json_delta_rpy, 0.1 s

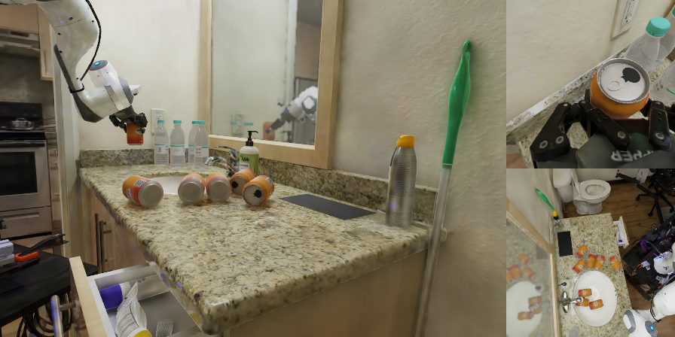R 747 133 162, 72 23 -65, 31 -95 1, 66. Camera -294 -838 211, 92 38 -15, 38 -92 3

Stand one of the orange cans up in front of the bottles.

{"arm": {"grip": 0.31}}
